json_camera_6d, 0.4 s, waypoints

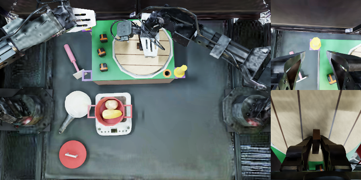R 28 -169 717, -27 16 95, 3 99 -16, 14. L -193 -238 649, 1 -39 92, 100 -6 -3, 43. Camera 851, -1 -11 -99
{"right": {"position": [0.028, -0.169, 0.717], "rotation": [0.963, 0.010, 0.268, 0.034, 0.987, -0.158], "gripper": 0.014}, "left": {"position": [-0.193, -0.238, 0.649], "rotation": [-0.065, -0.919, -0.390, 0.998, -0.057, -0.032], "gripper": 0.043}}

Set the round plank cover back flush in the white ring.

{"right": {"position": [0.029, -0.169, 0.725], "rotation": [0.964, 0.014, 0.265, 0.024, 0.990, -0.140], "gripper": 0.000}, "left": {"position": [-0.193, -0.238, 0.649], "rotation": [-0.065, -0.919, -0.389, 0.998, -0.057, -0.031], "gripper": 0.045}}
